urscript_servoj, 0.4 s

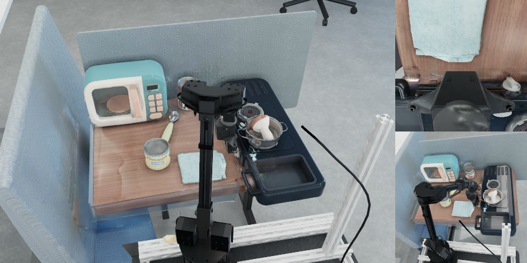R joints -22 16 23 -1 48 -114, 299 -129 42, 2 -8 -100, 100 3 2, 9. Camera -401 85 763, 73 -13 -67, -18 -98 0
servoj([-0.3926, 0.2713, 0.3927, -0.0233, 0.8394, -1.9846])
rq_move(211)

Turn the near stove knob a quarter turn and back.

servoj([-0.3695, 0.2666, 0.3873, -0.0259, 0.8739, -1.9433])
